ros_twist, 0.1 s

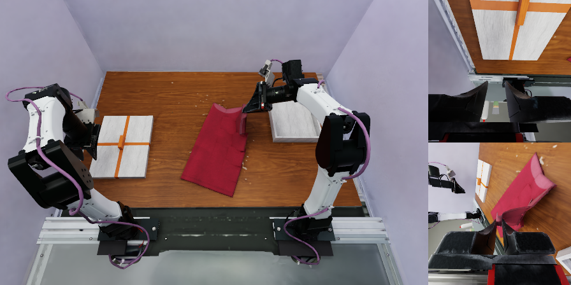R 409 -112 171, 21 85 -49, 35 -53 -77, 12. L 220 440 147, -2 -1 -100, 2 -100 1, 41. Camera -118 20 844, 49 -1 -87, 0 -100 2

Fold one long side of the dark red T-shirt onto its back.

right_twist: {linear: {x: 0.026, y: -0.085, z: -0.117}, angular: {x: -0.10, y: 0.36, z: -0.09}}
right_gripper: {position: 0.000}
left_twist: {linear: {x: 0.000, y: 0.000, z: 0.000}, angular: {x: 0.00, y: 0.00, z: 0.00}}
left_gripper: {position: 0.040}
